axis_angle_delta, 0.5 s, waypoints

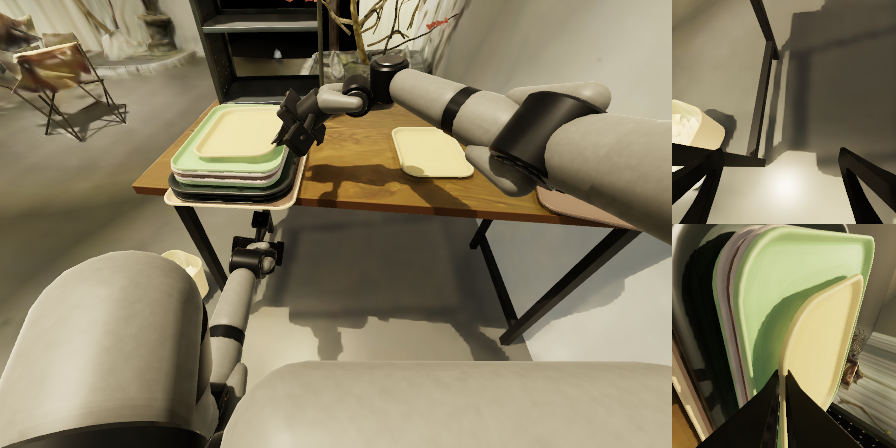R 589 181 90, 10 76 -64, 2 65 76, 4. L 584 278 -254, 73 14 -67, 1 -98 -19, 89. Base. Camera 63 59 375, 70 0 -71, 0 -100 1

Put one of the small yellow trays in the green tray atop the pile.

right position: -0.9 0.1 1.3; rotation: 0.76 0.10 0.64 2.0; gripper: 1.8
base: 0.0 0.0 0.0
